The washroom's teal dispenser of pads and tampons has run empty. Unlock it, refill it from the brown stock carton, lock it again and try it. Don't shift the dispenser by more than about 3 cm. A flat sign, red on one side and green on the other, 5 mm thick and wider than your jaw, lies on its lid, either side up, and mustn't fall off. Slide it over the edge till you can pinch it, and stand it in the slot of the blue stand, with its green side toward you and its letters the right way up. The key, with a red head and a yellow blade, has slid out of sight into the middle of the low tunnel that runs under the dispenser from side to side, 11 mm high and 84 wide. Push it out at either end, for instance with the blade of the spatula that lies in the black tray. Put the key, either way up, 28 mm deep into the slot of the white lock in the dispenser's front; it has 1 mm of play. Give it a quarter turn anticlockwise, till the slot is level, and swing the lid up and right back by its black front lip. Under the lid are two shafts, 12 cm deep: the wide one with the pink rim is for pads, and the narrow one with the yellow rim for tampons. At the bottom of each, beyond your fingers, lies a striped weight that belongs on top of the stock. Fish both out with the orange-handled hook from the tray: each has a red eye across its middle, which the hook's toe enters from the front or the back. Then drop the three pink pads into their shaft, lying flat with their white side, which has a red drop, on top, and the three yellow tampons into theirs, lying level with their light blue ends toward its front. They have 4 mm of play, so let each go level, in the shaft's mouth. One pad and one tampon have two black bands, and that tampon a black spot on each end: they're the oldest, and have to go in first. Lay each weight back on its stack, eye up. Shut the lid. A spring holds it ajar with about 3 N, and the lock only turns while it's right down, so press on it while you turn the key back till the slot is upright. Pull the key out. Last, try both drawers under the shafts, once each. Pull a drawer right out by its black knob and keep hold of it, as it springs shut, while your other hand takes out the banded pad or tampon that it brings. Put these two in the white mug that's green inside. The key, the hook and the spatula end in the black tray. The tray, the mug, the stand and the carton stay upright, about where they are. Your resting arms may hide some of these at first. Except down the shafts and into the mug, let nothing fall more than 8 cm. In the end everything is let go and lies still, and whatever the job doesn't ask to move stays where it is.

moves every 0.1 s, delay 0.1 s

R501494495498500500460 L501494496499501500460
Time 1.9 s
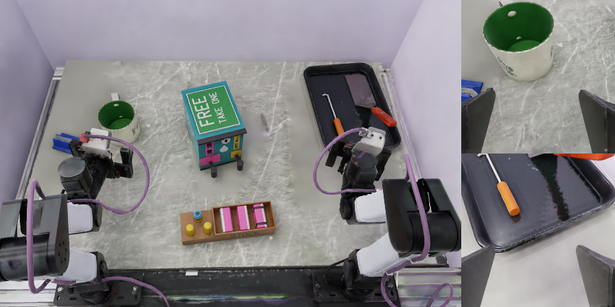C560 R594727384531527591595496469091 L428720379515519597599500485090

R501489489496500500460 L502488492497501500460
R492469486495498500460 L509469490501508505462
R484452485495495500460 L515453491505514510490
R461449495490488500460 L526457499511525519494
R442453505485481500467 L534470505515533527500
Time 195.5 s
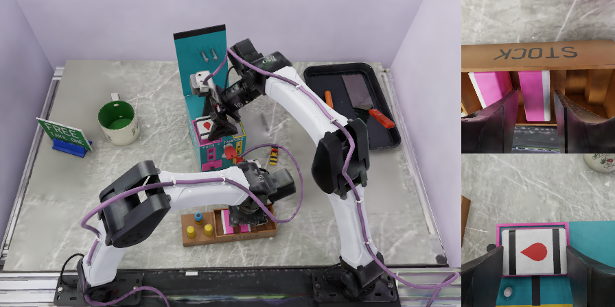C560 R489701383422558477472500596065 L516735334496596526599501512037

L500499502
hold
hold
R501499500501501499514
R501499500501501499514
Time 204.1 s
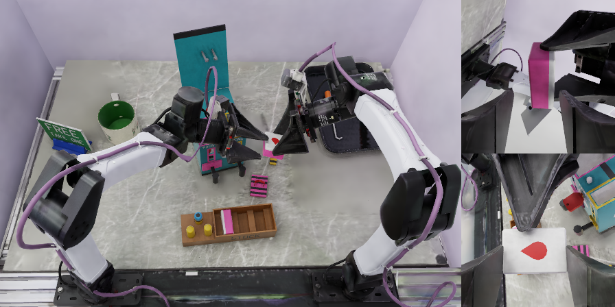C560 R529683362409541491508539592065 L522685361595527513520410539047

R464498525514488493490 L473523444498490530491
R444505533518483491490 L479538433497489540500
R430517538519479490490 L479556432499492553500
R426525541521479490490 L473572438501494564500
R431532541521481492490 L467584461507501572500
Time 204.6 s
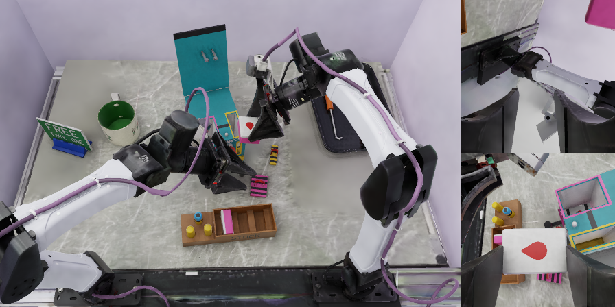C560 R511679371414548483492519598065 L516686337581556519545421541037

R436536537520483493490 L463585481513507576500
R453538529515487496490 L462589506516513574500
R466537524512491498490 L460588520518517572500
R485536513506495498490 L465569521513517555500
R493531509504498498490 L473547517509516540500
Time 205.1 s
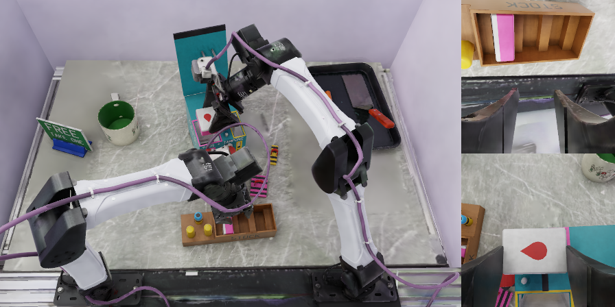C560 R490689381420556477473501596065 L511716329519596522593475526037

R496525507 L480522511505511524500
R497520505501499499490 L487506508504507514500
R496509505503499500490 L491502505503505509500
R495505505503499501490 L492502503502504508500
R495505505503499501490 L493503502502503507500
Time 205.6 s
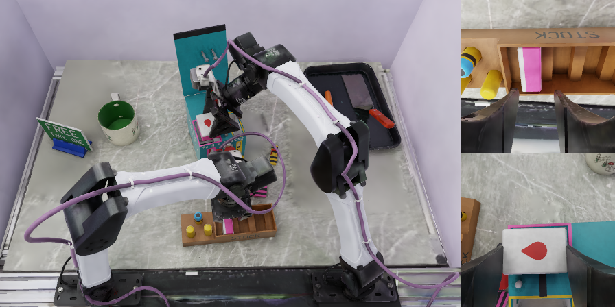C560 R490695381422558476473503596065 L507723333501597525598495517037

R495505505503499501490 L494503502501503507500
R495505505503499501490 L495503502501502506500
R496505504 L496504501500502505500
R497505503 L497502500
R498506501 L498501499
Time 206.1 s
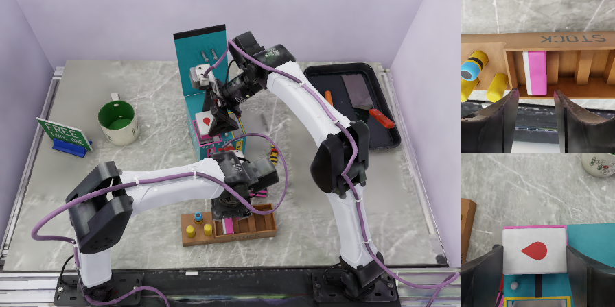C560 R489695382421557477472499596065 L505724333496596526599500514037

R499506500
R500506500
R501506500
R501506500
R501505500
